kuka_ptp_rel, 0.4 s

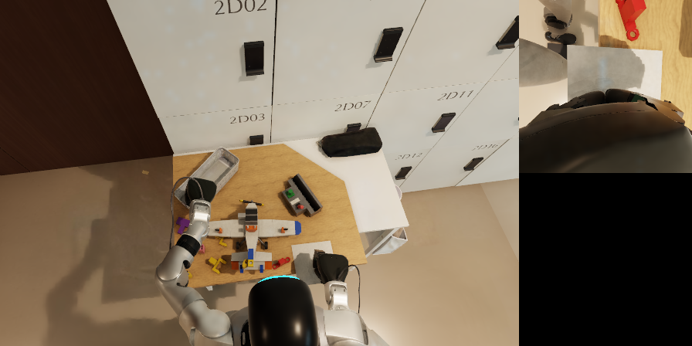R joints 25 -39 33 -38 -58 46 0, 189 -150 48, 16 35 -92, 98 6 20, 0, tips -27 81 126, -24 86 121, -56 43 54. L joints -57 46 -68 25 29 26 -8, 415 195 109, 12 25 -96, 94 -33 3, 28, tips 7 66 130, 4 99 132, 43 42 58. Camera -32 39 1115, 47 -3 -88, -7 -100 0

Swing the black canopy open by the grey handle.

L: PTP_REL {A1 3.69, A2 1.50, A3 8.24, A4 -8.94, A5 -9.72, A6 4.67, A7 -2.82}
L: GRIP(35.2)
